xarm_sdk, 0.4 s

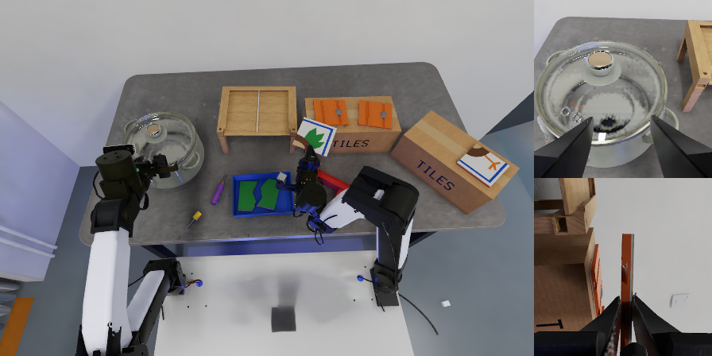R 347 -108 168, 98 -17 7, -7 -4 100, 8. L 276 323 261, 84 7 -53, 9 -100 0, 44. Camera -117 22 862, 47 0 -88, -3 -100 -2
right.set_servo_cartesian([347.1, -108.0, 168.4, 86.2, -2.9, 80.6])
right.set_gripper_position(78)
left.set_servo_cartesian([276.3, 323.1, 260.9, -180.0, -58.0, 5.0])
left.set_gripper_position(423)

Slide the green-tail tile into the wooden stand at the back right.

right.set_servo_cartesian([322.7, -11.4, 145.8, 89.0, -4.7, 98.3])
right.set_gripper_position(0)
left.set_servo_cartesian([276.3, 323.2, 260.7, -179.9, -58.0, 4.9])
left.set_gripper_position(424)
